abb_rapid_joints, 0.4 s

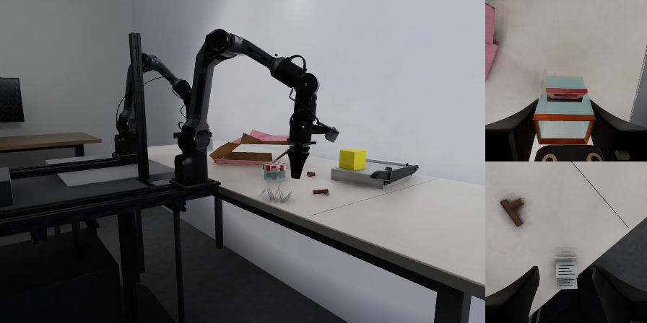R joints -54 105 -67 -2 62 -8, 160 -563 87, -5 6 -100, -74 -67 0, 70. L joints -47 104 -56 15 56 49, 219 129 55, 7 27 -96, -96 29 1, 55. Camera -471 -1174 271, 58 79 -18, 80 -60 -1
T_ROB_R: MoveAbsJ [-54.2,104.6,-66.6,-1.6,61.7,-8.0], vmax, fine, tool0;
T_ROB_R: g_MoveTo 69.7;
T_ROB_L: MoveAbsJ [-47.4,103.6,-55.8,15.4,56.1,49.1], vmax, fine, tool0;
T_ROB_L: g_MoveTo 54.5;

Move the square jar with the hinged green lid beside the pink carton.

T_ROB_L: MoveAbsJ [-48.5,105.2,-56.4,15.3,54.3,47.9], vmax, fine, tool0;
T_ROB_L: g_MoveTo 48.0;
